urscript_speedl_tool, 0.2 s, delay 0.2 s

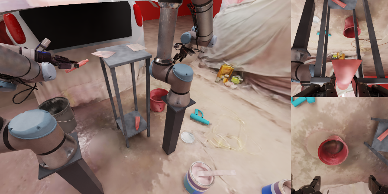R 273 508 1094, -32 92 24, -76 -10 -64, 88. L -388 306 657, 73 44 52, -58 -1 81, 34. Camera 1213, -1 64 77, 100 2 0

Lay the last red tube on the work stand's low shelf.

speedl(in_tool([0.000, 0.000, 0.000, 0.00, 0.00, 0.00]), a=5) # right
rq_move(0) # right
speedl(in_tool([0.203, 0.037, 0.142, 0.21, 0.03, 0.07]), a=5) # left
rq_move(255) # left
